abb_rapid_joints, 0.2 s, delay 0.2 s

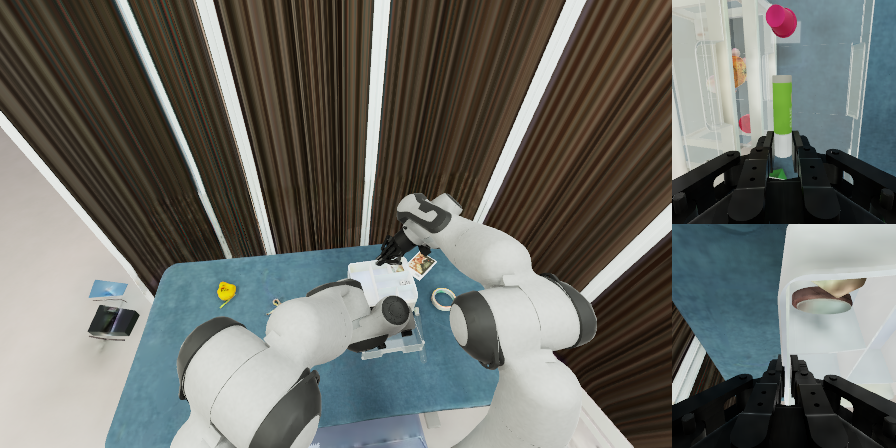R joints 9 17 -6 -110 46 115 16, 592 -79 241, -6 62 -78, -99 -13 -2, 5. L joints -19 0 -20 -148 34 156 -33, 380 -42 141, 30 6 -95, -94 -13 -30, 15. Camera -70 67 1103, 70 1 -71, -1 -100 -2
T_ROB_R: MoveAbsJ [9.3,16.8,-6.1,-109.6,45.6,115.4,16.5], vmax, fine, tool0;
T_ROB_R: g_MoveTo 5.3;
T_ROB_L: MoveAbsJ [-19.3,-0.3,-20.0,-148.4,34.3,155.7,-32.6], vmax, fine, tool0;
T_ROB_L: g_MoveTo 15.4;

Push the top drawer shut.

T_ROB_R: MoveAbsJ [9.5,17.0,-6.1,-110.3,45.1,115.7,16.6], vmax, fine, tool0;
T_ROB_R: g_MoveTo 0.0;
T_ROB_L: MoveAbsJ [-19.0,3.2,-19.5,-148.9,27.7,158.4,-26.4], vmax, fine, tool0;
T_ROB_L: g_MoveTo 0.0;
